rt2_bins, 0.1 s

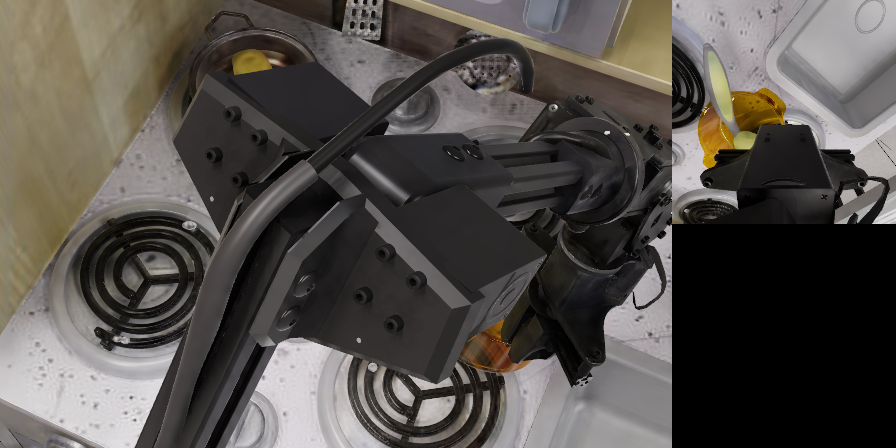R 293 -117 58, -23 12 -96, -75 -65 10, 4. Camera -5 -123 660, 46 22 -86, 42 -91 0

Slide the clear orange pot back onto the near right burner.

0 124 129 129 125 119 129 255
